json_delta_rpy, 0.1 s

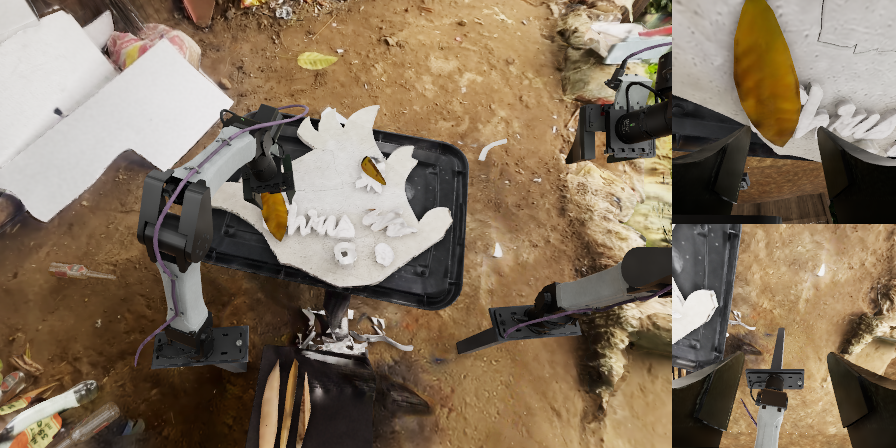R 274 -446 307, 45 1 -89, -1 -100 -2, 87. L 331 222 84, 7 -13 -99, 6 -99 13, 71. Camera -137 146 910, 43 -8 -90, -8 -100 5

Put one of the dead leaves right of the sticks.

{"left": {"position": {"x": 0.8, "y": -0.6, "z": -2.8}, "rotation": {"roll": 0.2, "pitch": 0.2, "yaw": 0.0}, "grip": 0.82}}
